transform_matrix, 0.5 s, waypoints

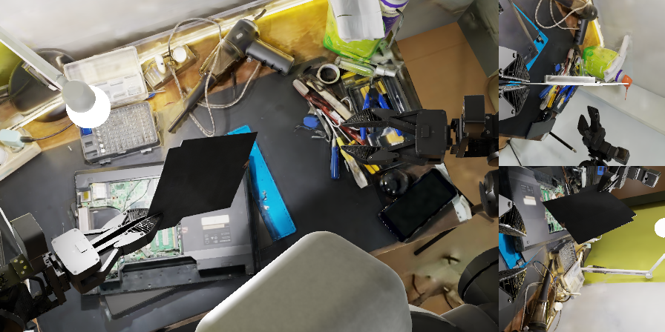R 318 -242 187, 46 85 -25, 86 -50 -8, 37. L 316 112 225, 17 -93 -34, -86 -31 40, 2. Camera 159 16 1155, 18 -8 -98, -40 -91 0
right matrix: 0.194 0.864 0.465 0.318 0.182 -0.497 0.848 -0.242 0.964 -0.080 -0.254 0.187; gripper: 0.037
left matrix: 0.473 -0.864 0.171 0.316 -0.224 -0.305 -0.925 0.112 0.852 0.400 -0.338 0.225; gripper: 0.002

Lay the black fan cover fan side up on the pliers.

right matrix: 0.068 0.972 0.224 0.313 0.107 -0.231 0.967 -0.189 0.992 -0.042 -0.120 0.176; gripper: 0.036
left matrix: 0.213 -0.975 0.063 0.321 -0.189 -0.105 -0.976 0.064 0.959 0.196 -0.207 0.224; gripper: 0.000
